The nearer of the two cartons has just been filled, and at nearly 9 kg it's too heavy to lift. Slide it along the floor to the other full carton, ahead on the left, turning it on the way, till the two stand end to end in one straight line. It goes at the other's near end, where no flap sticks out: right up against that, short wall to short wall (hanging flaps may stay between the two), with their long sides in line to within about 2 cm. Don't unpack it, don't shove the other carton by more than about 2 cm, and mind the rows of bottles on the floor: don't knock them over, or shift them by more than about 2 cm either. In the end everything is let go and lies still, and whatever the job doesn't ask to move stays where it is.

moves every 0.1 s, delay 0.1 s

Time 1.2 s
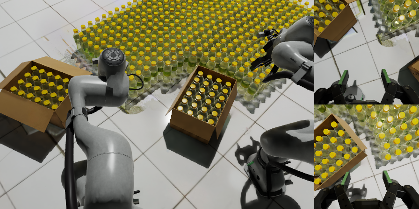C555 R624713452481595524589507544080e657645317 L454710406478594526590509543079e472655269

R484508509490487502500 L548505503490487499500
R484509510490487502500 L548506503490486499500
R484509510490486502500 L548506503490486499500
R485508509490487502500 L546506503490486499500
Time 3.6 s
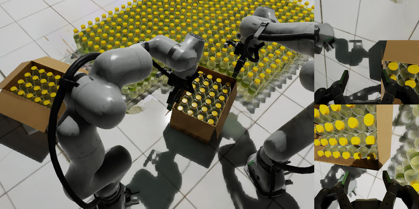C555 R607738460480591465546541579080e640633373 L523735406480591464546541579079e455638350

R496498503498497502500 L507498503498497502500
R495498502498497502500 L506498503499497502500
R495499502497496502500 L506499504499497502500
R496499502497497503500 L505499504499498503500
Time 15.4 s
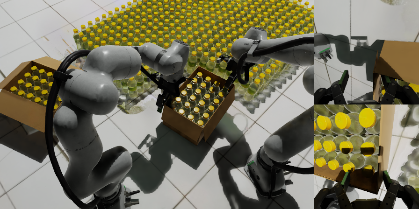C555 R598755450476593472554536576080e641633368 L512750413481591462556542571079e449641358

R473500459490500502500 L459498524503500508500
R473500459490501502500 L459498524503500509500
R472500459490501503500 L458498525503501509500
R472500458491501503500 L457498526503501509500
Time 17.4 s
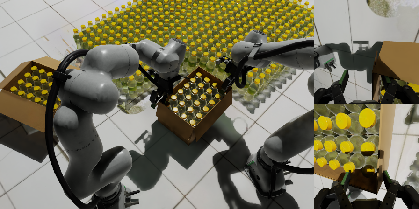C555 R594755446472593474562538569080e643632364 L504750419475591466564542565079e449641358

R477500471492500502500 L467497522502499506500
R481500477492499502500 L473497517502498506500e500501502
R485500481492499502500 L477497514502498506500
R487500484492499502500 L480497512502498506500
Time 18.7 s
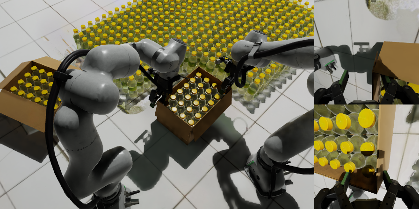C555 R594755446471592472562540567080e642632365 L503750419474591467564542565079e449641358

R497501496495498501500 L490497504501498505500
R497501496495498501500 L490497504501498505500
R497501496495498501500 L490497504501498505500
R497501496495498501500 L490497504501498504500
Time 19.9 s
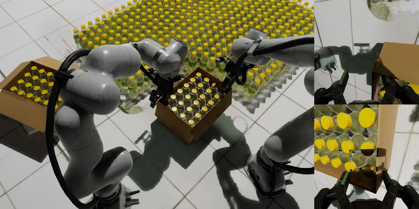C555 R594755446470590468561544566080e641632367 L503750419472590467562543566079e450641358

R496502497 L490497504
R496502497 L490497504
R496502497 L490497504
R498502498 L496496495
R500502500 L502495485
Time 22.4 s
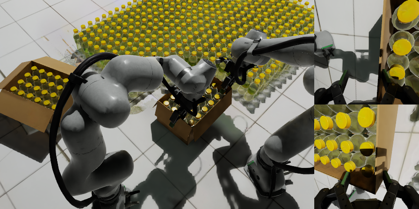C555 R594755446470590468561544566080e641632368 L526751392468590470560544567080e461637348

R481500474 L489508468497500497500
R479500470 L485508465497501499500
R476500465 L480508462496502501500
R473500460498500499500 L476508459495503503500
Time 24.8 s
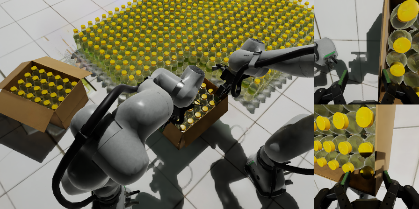C555 R586756434469591473568541561080e646632358 L514750386470593477568538563080e473635312

R476494467497502502500 L475512470492502503500
R476494468497502502500 L475512470492502503500
R477493469497502502500 L475512471492502503500
R477493469497502501500 L475513471492502503500
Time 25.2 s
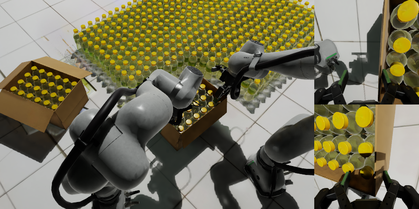C555 R585757432468591474569542559080e647632357 L512750385469593478569538561080e473636309

R476493469497501501500 L475513471492502503500
R476493469497501501500 L475513472492502503500
R500500500500500500500 L500500500500500500500
R500500500
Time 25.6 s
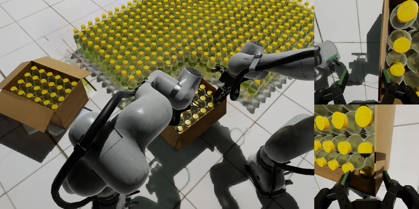C555 R584757431468591474570542559080e647632356 L511750385469593479570537560080e473636307

hold
L502502498
L504503496
L504503495
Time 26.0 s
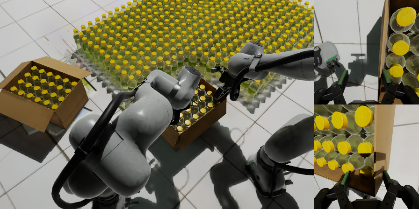C555 R584757431468591474570542558080e647632356 L510749386469593480570536562080e474637306

L504504495
R500496500 L509502493496501500500
R501493500499499501500 L515501490494501500500
R501493500 L518501486493501501500
R500493500 L521501483491500501500
R500493500498498501500 L518505486491499501500
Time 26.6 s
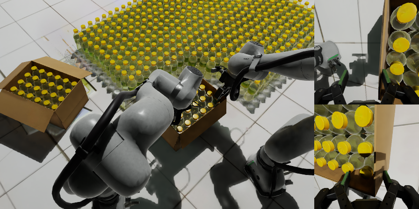C555 R584757431468591474570542559080e647632356 L512749384467592478569540560080e474636308

R500493500498498502500 L515508490490499501500
R500493500498498502500 L511512492491499500500
R500494500498499501500 L510515492492499499500
R498493497 L506513489494500498500
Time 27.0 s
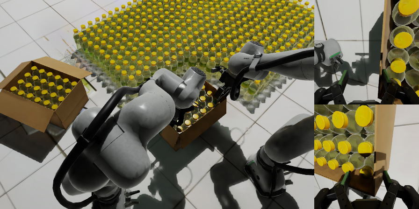C555 R584757431467591473569542559080e647632356 L512750383466590474568543559080e474636312

R496493494 L501511486495500498500
R493493489 L494510483496500499500
R490493484 L488512479496500499500
R487493479 L483513476496500499500
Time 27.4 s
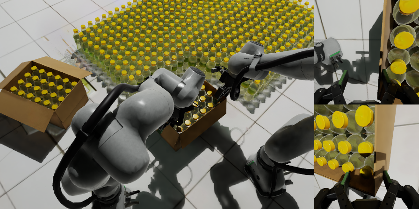C555 R584757431467591473569542559080e647632356 L512751383467590473568543559080e473635313

R485494475 L478514472496501499500
R482494471 L473514470495501501500
R479493467 L468515468495502502500
R479493466498501501500 L467514469494502503500
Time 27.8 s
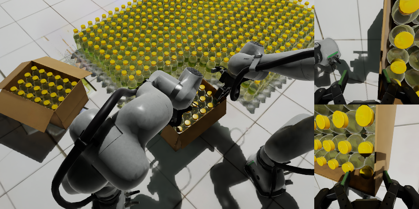C555 R584757430468591473569542559080e648632356 L511751383470592475570539559080e473636308

R479493468497502501500 L468514469493502503500
R480493470497502501500 L469514471493502504500
R480493472498502501500 L471514472493501504500
R480493473498502501500 L471514472493501504500
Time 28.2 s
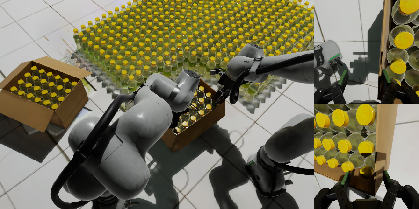C555 R582757427467591473570542558080e649633354 L508751382469592477572539558080e473637304

R480493473498502501500 L471514472492501503500
R480493472498502501500 L470514473492502503500
R480493472498502501500 L470514473492502503500
R480493472498502501500 L469514473493502504500
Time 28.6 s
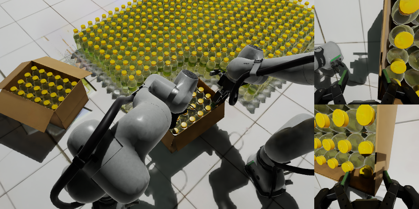C555 R581757425467591474571542557080e649633352 L506751381469592477573539557080e473637302

R479493473498502501500 L469514473493501504500
R479493473498502501500 L469514473493501504500
R479493473498502501500 L469514474493502504500
R479493473498502501500 L469514474493502504500
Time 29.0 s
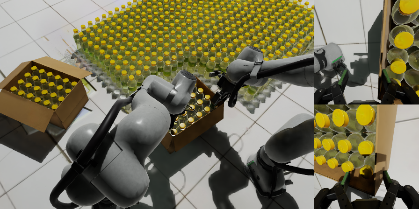C555 R579757423466591475572542556080e650633351 L504751381468592478574539555080e473638300

R479492474498502501500 L469514475493502504500
R479492474498502501500 L468514475493502504500
R479492474498502501500 L468514475493502504500
R479492474498502502500 L468514475493501504500
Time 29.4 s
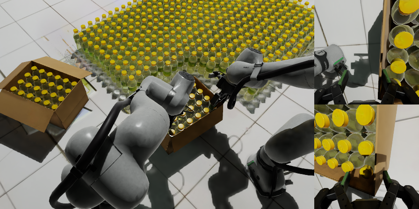C555 R578757421466591475573542554080e651633350 L502751380468592478575539554080e473638298

R479492474498502502500 L468514476493501504500
R479492474498502501500 L468515476493502504500
R478492474498502501500 L467515476493502504500
R478492474498502501500 L467515476493502504500
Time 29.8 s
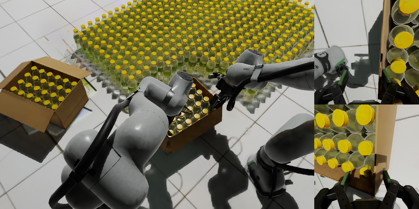C555 R577757419465591476574542552080e652633348 L500751380468592479576539552080e472639296

R478492474498502501500 L467515476494502504500
R478492474 L467515477494502504500
R478492475498502501500 L467515477494502504500
R478492475499502501500e505503485 L467515477494502505500
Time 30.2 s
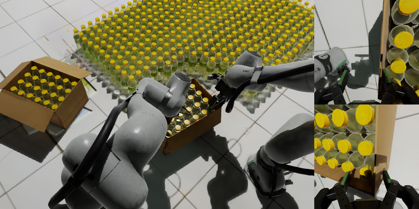C555 R575757417465591476575542551080e652634347 L498751379467592479577539551080e472639294

R478492476499502502500e504503485 L467515477494501505500
R478492476 L467515478493502504500
R500500500500500500500 L500500500500500500500
hold
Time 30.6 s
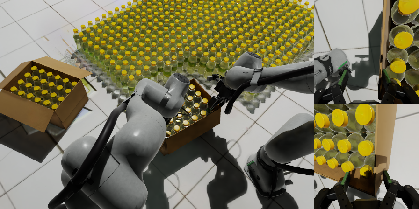C555 R575757417464591477575542550080e652634347 L497751379467592480578538550080e472640293

hold
hold
L501502498
L501503497
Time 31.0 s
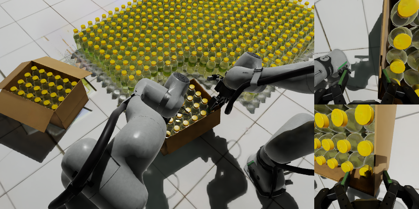C555 R575757417465591477576542550080e652634347 L497750380467593481577538551080e472640292

L501503497
L502503497
L502503497
R500495500 L510499490497500501500
R500491501 L519495484496500501500
R500491501500500501500 L524495476496500502500
R500491501 L527497471495499502500
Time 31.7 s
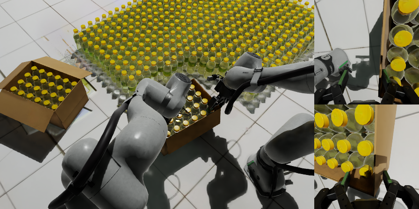C555 R575757416464591477576543550080e652634347 L499749376464591479576541549080e472640292

R500491501 L523499477495499501500
R500491500499500501500 L517501485495499501500
R500491500 L511503492496498499500
R500492501 L507505496497498498500
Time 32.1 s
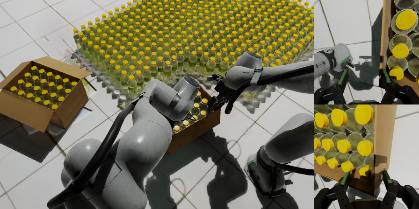C555 R575757416464590476575543550080e652634347 L502748372462590477575545548080e472641291

R499492500 L502505497497498498500
R498492499 L497504497
R495492495 L491504494
R492491491 L484505491
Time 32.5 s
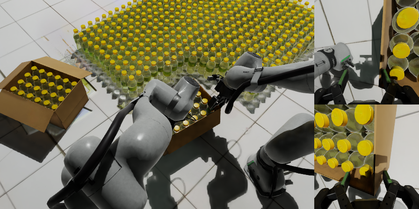C555 R575757416464590476575543549080e652634347 L502749372462589476575545548080e472640292

R489491487 L477506488
R486490483 L471507486
R483490479 L464508484
R480490475500501501500 L459508483499502502500
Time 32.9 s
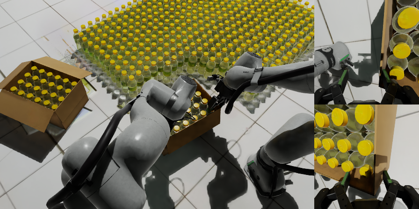C555 R574757416464590476575543550080e653634346 L501749372466591476576542549080e471640291

R480490475 L458508483499502503500
R480491477500503501500 L460508484499502503500
R481491480499504501500e505504483 L462508485498502503500
R482492482499505502500e504504484 L463508485498503504500
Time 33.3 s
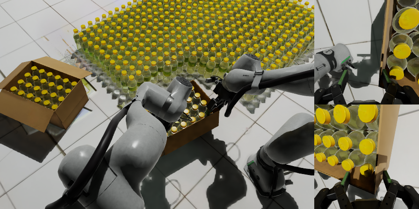C555 R572756412465591476575542550080e654634345 L497749371466591478577541548080e470642287

R482492484500505502500 L464508486497503504500
R483492485500505502500 L465508486497503504500
R483492485500505502500 L465508487497503504500
R482492485500505502500 L464508487497503504500
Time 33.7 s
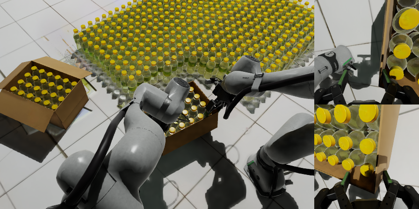C555 R571756410464590477576543548080e654635343 L495749371465591478579541546080e470643285

R482493485499505501500 L464508487497503504500
R481493485499505501500 L463508487498503504500
R481493484499505501500 L462508488498503504500
R481493484500505502500 L462508488498503505500
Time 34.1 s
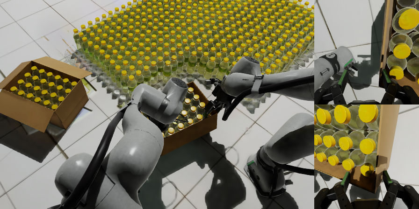C555 R570756409464591478578542546080e654635342 L493749371466592479580540545080e469643283

R481493484500505502500 L462508488498503505500
R481493484500505502500 L461508488498503505500
R480493484500505502500 L460508489498503505500
R480493484500505502500 L460508489497503505500
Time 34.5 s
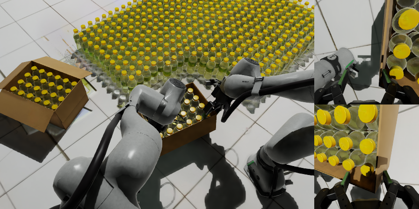C555 R568756407463591479579543544080e655635340 L491749371466592480581540544080e469644282

R480494484500504502500e501503489 L460508489497503505500
R480494484500504502500e500503489 L460508489498504505500
R480494484499504501500 L459508490498504506500
R480494485499505501500 L460508490498504506500
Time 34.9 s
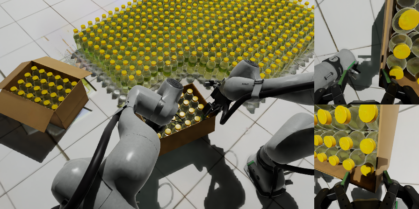C555 R567756405463590480579543543080e655636339 L488749371466592480582540542080e468645280

R480493486499505501500 L461508490498504505500
R480493486499505502500 L461508491498503505500
R480493486500505502500 L461508491498503505500
R480494486500505502500 L461508491498504505500
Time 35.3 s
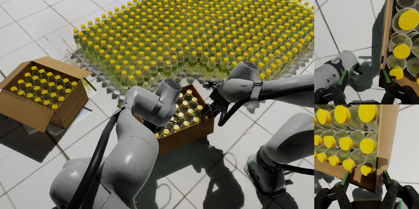C555 R565756404462590480581543541080e655636338 L486749371465592481583540540080e467646279

R480494486500505502500 L460508491498504506500
R479494486500504502500 L460508492498504506500
R479494485500504501500 L459508492498504506500
R479494485500504501500e498502492 L459509492498504506500e499510485
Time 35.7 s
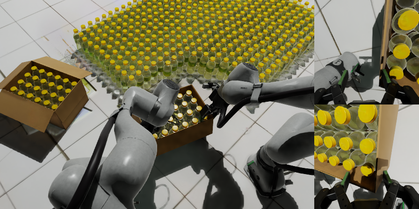C555 R564756402462590481582543539080e655636337 L484749371465592482584540538080e467646278

R479494485500505502500 L459509492499503506500e499510484
R479493486499505502500 L459509492499503505500
R479493486499505502500 L459509492498503505500
R479493487499504501500 L459509493498503505500
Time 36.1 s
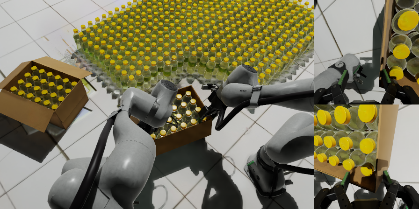C555 R562756400461590482582543537080e655637336 L481749371464592483584540536080e467647276

R479493487499504501500 L459509493497503505500
R479493487499504502500 L459509493497503505500
R478493487499505502500 L458509493497503505500
R477493486500505502500 L457509494496503505500
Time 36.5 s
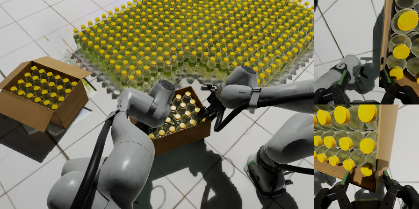C555 R560756399461590483583543535080e655637335 L479749372464592483585540534080e467647276

R477493486500505502500 L457509494496504505500
R477493486500504502500 L457509494496504505500
R478493487500504502500e496501494 L458509494496503505500
R478493487500504502500e495501493 L458509494496503505500
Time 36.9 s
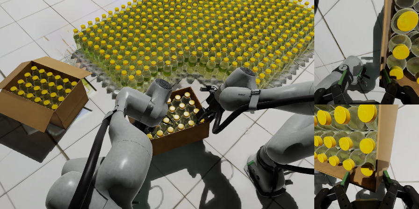C555 R559756398461590484584543534080e655637335 L477748372464592482587540531080e466647276

R478493487500505502500 L458509494496503505500
R500500500500500500500 L500500500500500500500
hold
hold
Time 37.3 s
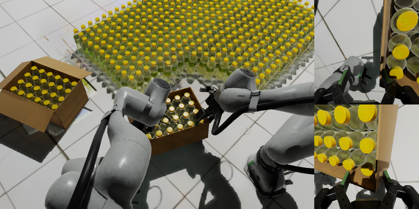C555 R558756397460590484584543533080e655637335 L477748372465592482587539530080e466647276

hold
hold
R500499501 L503502501500500501500
R500498502500501500500 L506503502500501502500
R500498502 L505503502499501503500
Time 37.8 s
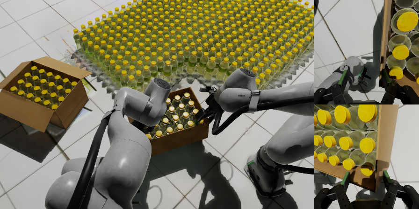C555 R558756397460590484584543534080e655637335 L477749372464592482587540530080e466647276

R500498502499502501500 L504503502498501503500
R499497501 L499502502497501503500
R498497501499503501500 L495502501497500502500
R494496498 L489502499497500502500
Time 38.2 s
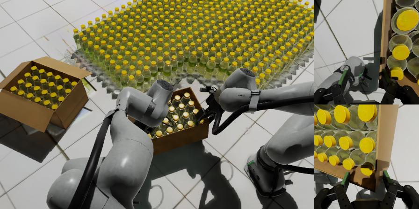C555 R558756397460590484584543533080e655637335 L477749372462591482586542530080e467647277

R491495495 L482503498
R488493493e498502492 L475504497
R484492490e498502491 L469505496
R481491487500504501500 L462505496497501501500
R478491484499504501500 L457506496497502501500
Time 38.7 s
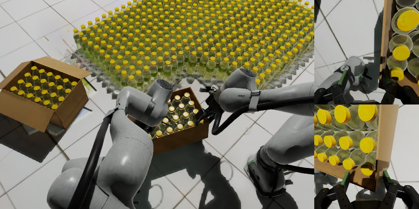C555 R558756397460590484584543534080e655637334 L476749372463591481586541530080e467646277

R477491484499505501500 L456506496497503502500
R477491486499505502500 L457506496497503503500
R477491487499505502500 L457506496497504504500
R477491488499505502500 L457506497497504505500
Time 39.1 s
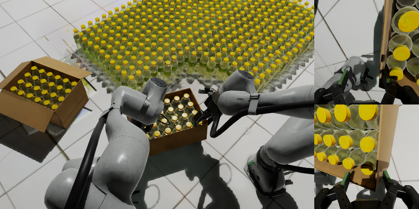C555 R556756395461591485585542532080e655637333 L474749373465592480588539528080e466646277

R477491488499505502500 L457506497497504505500
R476491488499505502500 L457506497497504505500
R476491488500505502500e496501495 L456507497497504505500
R476491488500505502500e495501494 L456507497497504505500
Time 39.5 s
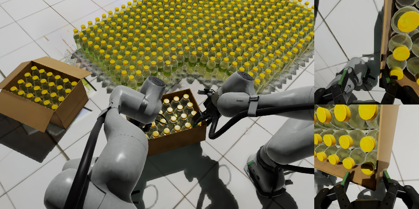C555 R555755393461591485586542530080e655638333 L472749373465591479589539525080e466646278

R476491488500505502500 L456507498497504505500
R476491489500505502500 L457507498497503505500
R476492490500505502500 L457507498497504505500
R476492491499505502500 L457507498497504505500
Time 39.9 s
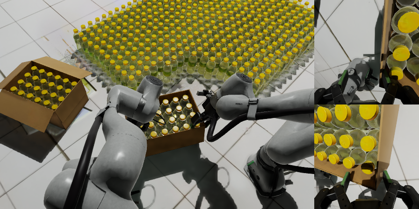C555 R553755391460591487586542528080e654638332 L469749374465591479589540522080e466646278

R476492491499505502500 L457507498497504505500
R476492491499506502500 L457508498496504505500
R475492491499506502500 L457508498496504505500
R475492491500506502500 L456508499496504505500e509502500
